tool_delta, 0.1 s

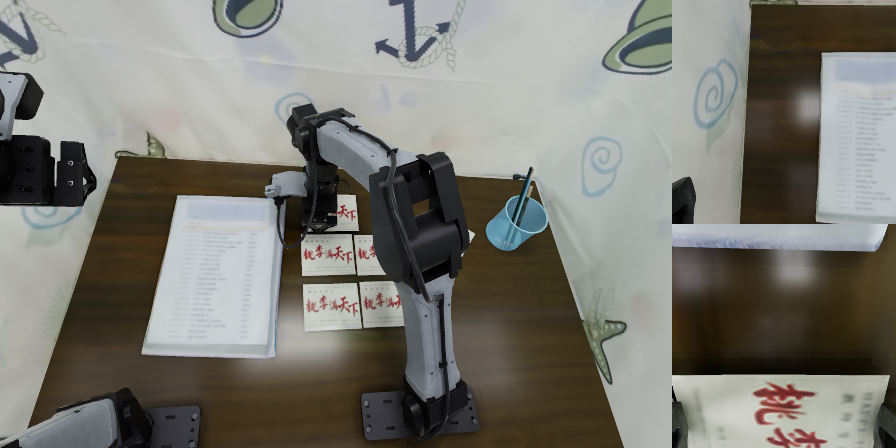R 42 687 403, 2 100 -1, -4 1 100, 89. L -300 397 252, -5 89 46, 100 2 7, 98. Camera 706, 10 87 47, 99 -12 0

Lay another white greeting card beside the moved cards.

R514510486494504497494 L500500500
